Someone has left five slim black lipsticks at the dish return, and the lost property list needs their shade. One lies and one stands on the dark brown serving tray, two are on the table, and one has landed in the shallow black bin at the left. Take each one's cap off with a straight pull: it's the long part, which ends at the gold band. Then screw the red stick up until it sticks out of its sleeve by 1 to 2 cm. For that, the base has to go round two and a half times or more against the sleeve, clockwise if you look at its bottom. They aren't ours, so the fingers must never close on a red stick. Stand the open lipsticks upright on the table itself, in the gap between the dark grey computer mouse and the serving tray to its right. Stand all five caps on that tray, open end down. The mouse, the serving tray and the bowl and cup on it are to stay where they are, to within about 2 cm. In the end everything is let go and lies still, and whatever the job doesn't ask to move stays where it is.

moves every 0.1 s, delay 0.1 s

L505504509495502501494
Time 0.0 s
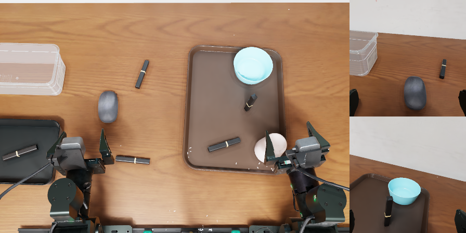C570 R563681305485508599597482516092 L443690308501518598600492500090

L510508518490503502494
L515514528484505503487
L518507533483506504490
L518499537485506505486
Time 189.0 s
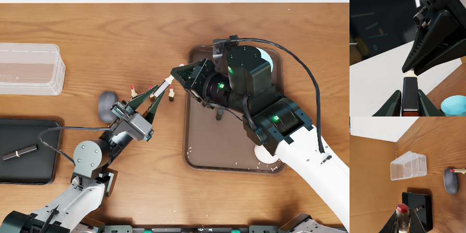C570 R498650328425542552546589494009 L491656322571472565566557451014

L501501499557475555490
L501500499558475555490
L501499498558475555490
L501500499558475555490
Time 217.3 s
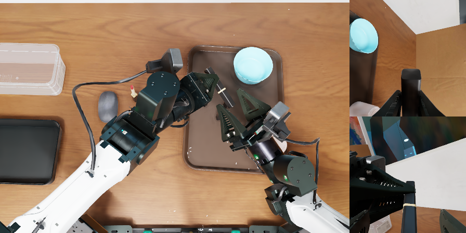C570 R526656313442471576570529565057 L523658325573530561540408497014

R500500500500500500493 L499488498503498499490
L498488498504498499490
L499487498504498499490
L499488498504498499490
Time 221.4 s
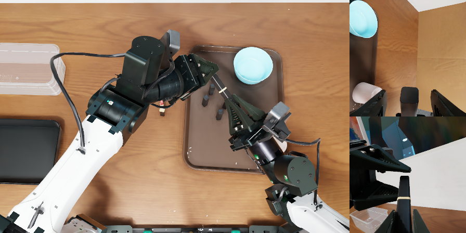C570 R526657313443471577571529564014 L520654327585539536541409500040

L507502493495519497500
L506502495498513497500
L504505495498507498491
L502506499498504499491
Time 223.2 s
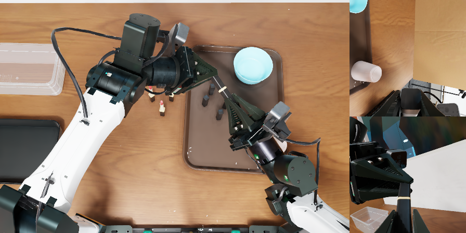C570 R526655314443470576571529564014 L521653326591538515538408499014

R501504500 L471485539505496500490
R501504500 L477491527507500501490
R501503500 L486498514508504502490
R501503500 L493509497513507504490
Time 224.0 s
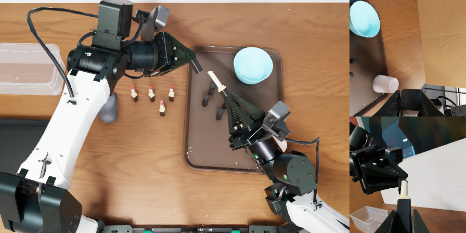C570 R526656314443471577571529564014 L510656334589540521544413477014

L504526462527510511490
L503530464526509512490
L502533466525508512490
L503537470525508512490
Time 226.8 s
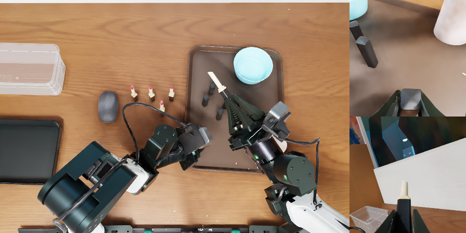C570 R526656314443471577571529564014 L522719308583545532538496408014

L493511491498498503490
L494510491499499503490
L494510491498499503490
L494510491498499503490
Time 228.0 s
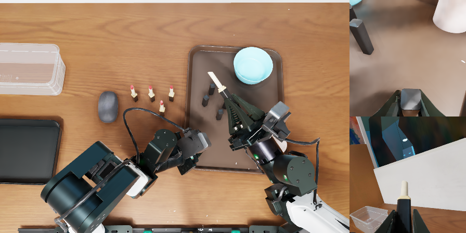C570 R526656314443471577571529564014 L521722306581548533539496408014

L500499500500500499523
L500500500500500500518
hold
hold
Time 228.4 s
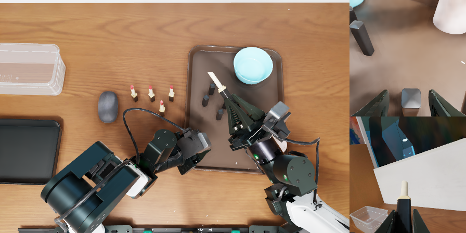C570 R526656314443471577571529564014 L521721306581548533539497408036

hold
R500500500512507484490 L497487498
R500500500524514468490 L494474497
R500500500532518457490 L493456500499499496500
R500501500535520453490 L494445504499497493500
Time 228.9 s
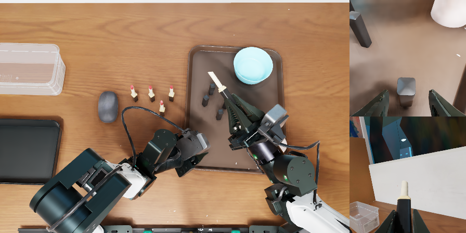C570 R526657314443470577581495558014 L518717303580552531540493408036

R500500500530517459490 L495453505498497493500
R500501500532519455490 L494450511494495489500
R500500500536521451490 L493448514490492487500
R500500500540523445490 L491444515486490484500
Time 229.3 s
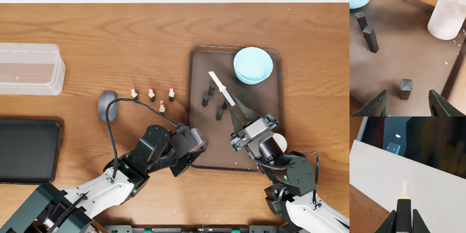C570 R526658314443471577578451539014 L514708303579552531545484412036

R500499499542524443490 L492441515484490483500
R500499499543525441490 L491443514482489482500
R500499499544525441490 L491443513482489482500
R501499499544525441490 L491443512481489482500
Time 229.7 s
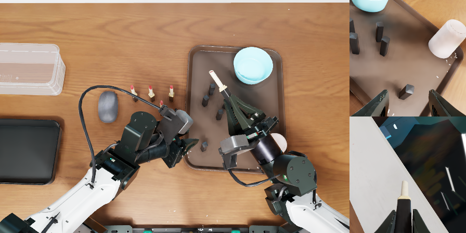C570 R527659315444471577540409495014 L510696306581549532553462424036

R500498499544525441490 L491442512481490482500
R500498499532518457490 L496442512481490482508
R500498499520511473490 L501442511481490483508
R500498499511505487490 L506443510481489483514
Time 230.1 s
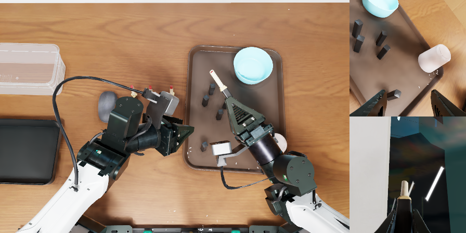C570 R528659316444470577491409459014 L508682309584545531555437445046

R500497499506503493490 L508443510481488483510
R500498499503501497490 L508444510481488484514
L509445510480487484509
L510446510479487484508
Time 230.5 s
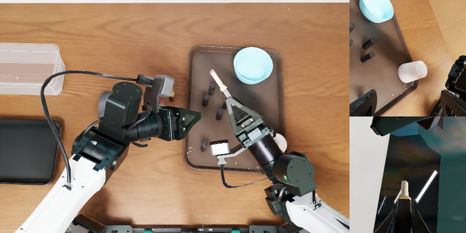C570 R528659316444470577487411456014 L510668312585540534551420467063

L511449510478488485500
L513457512480489487500
L515462514482489488500
L517474516487492491500
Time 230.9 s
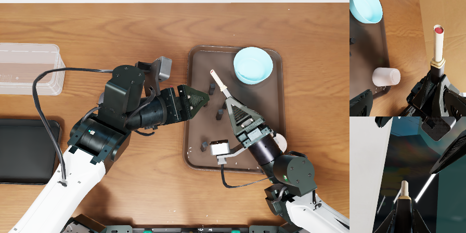C570 R528659316444470577487411455014 L514658314586537535544411487065

L516484517492494494500
L514490516496496496500
L512488514499497497500
L508484510502498497500
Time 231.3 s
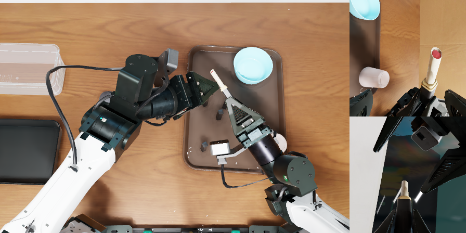C570 R528658316444470577487412455014 L519659318586538535541409499065

L507483509503498497500
L507484509504499497500
L508486510503499498500
L509487510503499498500
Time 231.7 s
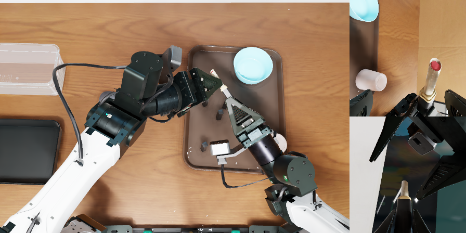C570 R528658316444470577487412455014 L521659320586538535541409500065

L509486510504499498500
L507485509504499498500
L505484507504499498483
L503483506504499498483
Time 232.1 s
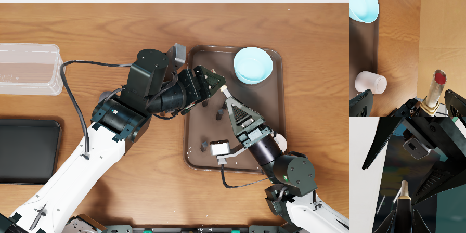C570 R528658316444470577487412455014 L523660321585538535541409500057

L503483505504499498491
L503483505504499498500
L503484505504500498500
L502487503503500498500
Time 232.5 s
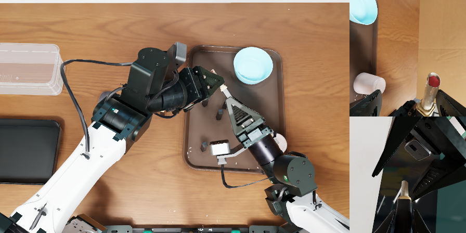C570 R528658316444470577487411455014 L523657322586537536540408498049

L501493502502500499482
L500498501500500500482
L500498501500500500491
hold
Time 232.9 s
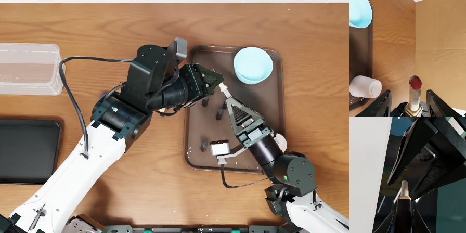C570 R528658316444470577487411456014 L524655323586535537539408497031

hold
hold
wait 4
R500500500499500501490 L499501499500500500475
R500500500498499503490 L500500500500500500475
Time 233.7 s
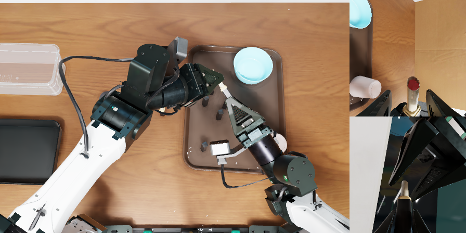C570 R528659316444470577487411456014 L524655323586535537539408497016

R500499500485492520490 L500501500500500500491
R500499500473485537490
R500498500463479551490
R500499500458476558490
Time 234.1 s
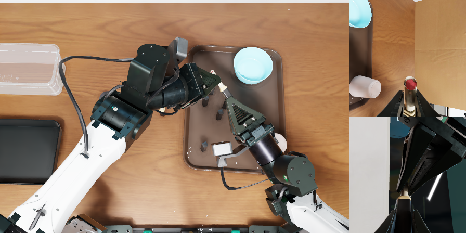C570 R528659315444470577515404474014 L524655323586535537539408497009

R500499500456474561490
R500499501454474563490
R500500501454473563490
R500499500454473564490
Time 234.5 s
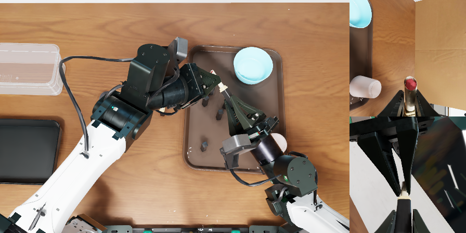C570 R527658314444471577568430523014 L524655323586535537539408497009

R499500500453472564490
R499500500453472564490
R499500500454472564490
R498500500454472563490
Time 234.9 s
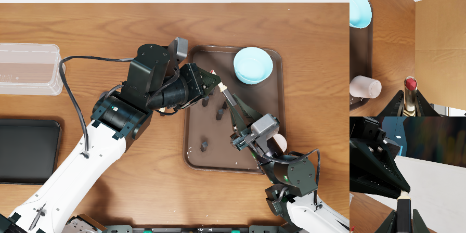C570 R527657314444471577581499558014 L524655323586535537539408497009

R498501500454472563490
R498500499454472563490
R498500499454472564490
R498500499454472564490
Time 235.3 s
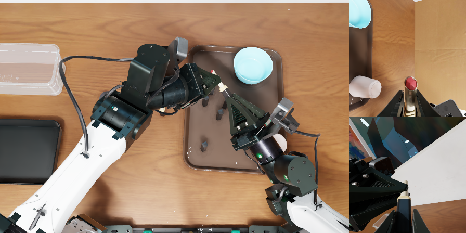C570 R527656314444471577544569558014 L524655323586535537539408496009

R498501499454472563490
R498500499454472563490
R498500499465478549490
R498500499476484534490
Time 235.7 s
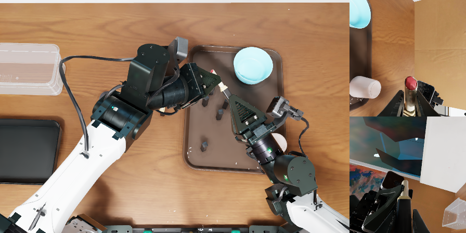C570 R529655315444470577481595523014 L524655323586535537539408496009

R498500499500498501490 L499501499499500500522
R498500499520510474490 L499502499499500500522
R497501499534519454490 L499501499500500500513
R498502500541523443490
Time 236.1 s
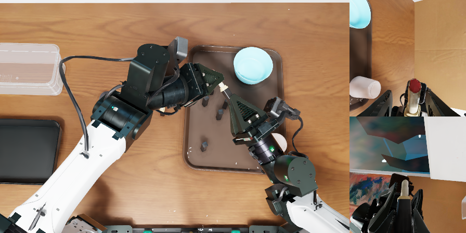C570 R528654314444469577496594534014 L524655323586535537539408497030

R498503500545526437490
R498502500547527435490
R498502500548527434490
R498503500548528433490
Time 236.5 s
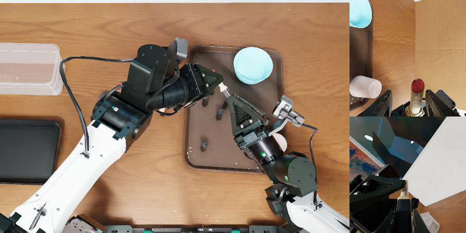C570 R527655314444470577549563561014 L524656323586535537539408497030

R498502500548528433490
R498502500548528433490
R499502500548528433490
R499500500549528433490
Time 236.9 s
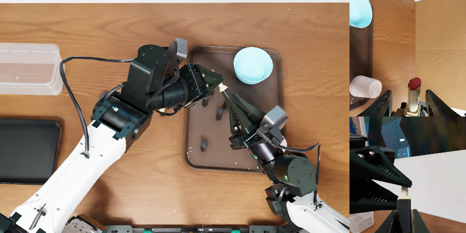C570 R527657314444471577582491556014 L524656323586536537539408497030

R499500500549528433490
R499500500549528433490
R499500500549528434490
R499499500549528434490
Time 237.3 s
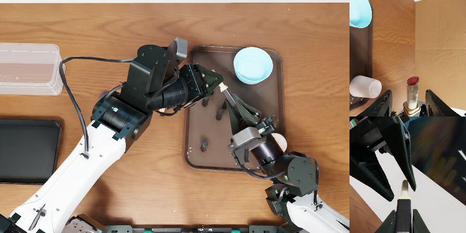C570 R527659315444471578563424517014 L523655323586535537539408497030

R499500500549528434490
R499500500549528434490
R498500500538521449490 L500500500500500500488
R498500500527515464490 L500500500500500500488
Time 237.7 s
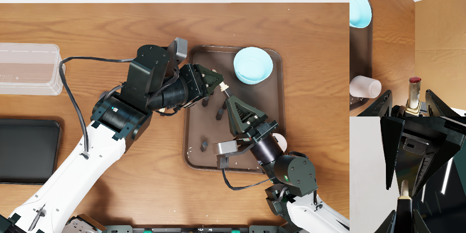C570 R528659316444470578506406468014 L524655323586535537539408497025

R498500500502501497490 L500500500500500500482
R498501500483489523490 L500500500500500500488
R499500500468481544490 L500502500
R499500500460477554490 L500502501
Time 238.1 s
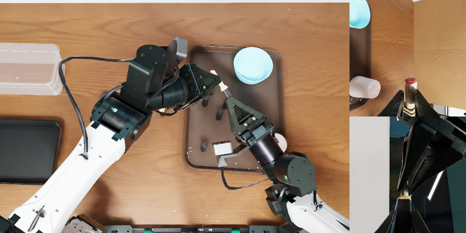C570 R528659315444470577521405479014 L524655323586534537539408496009

R499500500456475559490 L500502501
R499500500455474562490 L500502501
R499500500453473563490
R499500500453472564490
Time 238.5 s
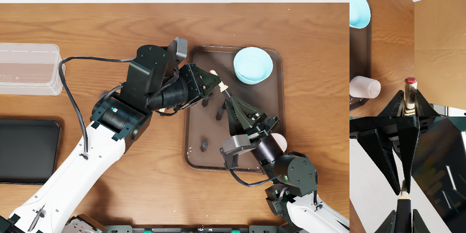C570 R527658314444471578571435527014 L524655323586535537539408496009

R499500500453472565490
R499500500453472564490
R499501500453472564490
R498501500453472564490
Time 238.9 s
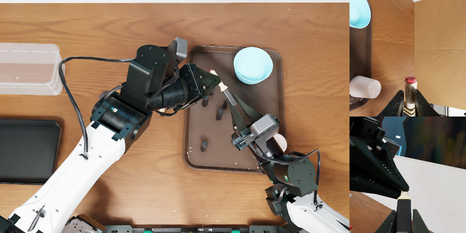C570 R527657314444471578582497558014 L523655323586535537539408496009

R498501500453472564490
R498501500453472564490
R498500499453471564490
R498500499453471564490
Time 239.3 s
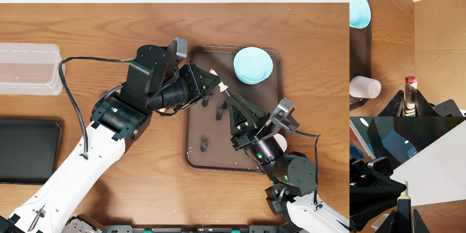C570 R528656314444471578545568558014 L523655323586535537539408496009

R497500499454471564490
R497500499454471564490
R497500499465478549490
R497500498476484534490
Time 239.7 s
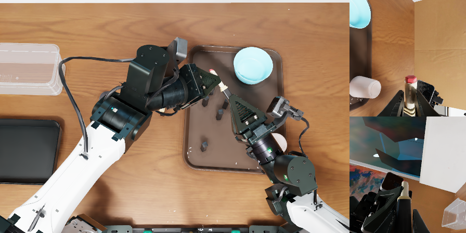C570 R529655315444471578481596523014 L523655323586535537539408496009

R497499498500498501490 L500501500499500500522
R497499498520510473490 L500501500499500500522
R497499498535518453490 L500500500500500500513
R497499498543523442490
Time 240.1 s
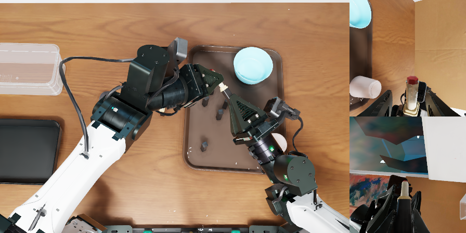C570 R528655315444471577497594533014 L524655323586535537539408496030

R497499498547525437490
R498499498549526434490
R498499498550527433490
R498499499550527432490
